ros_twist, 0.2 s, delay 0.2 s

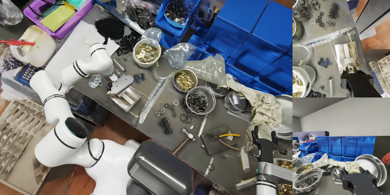R 420 -332 194, 93 24 -26, 26 -97 3, 64. L 261 338 75, 0 -1 -100, -95 31 0, 27. Camera 102 46 933, 22 15 -96, 55 -83 0

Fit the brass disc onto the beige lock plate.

right_twist: {linear: {x: 0.000, y: 0.000, z: 0.000}, angular: {x: 0.00, y: 0.00, z: 0.00}}
right_gripper: {position: 0.064}
left_twist: {linear: {x: 0.002, y: -0.001, z: -0.002}, angular: {x: 0.00, y: 0.00, z: 0.00}}
left_gripper: {position: 0.018}
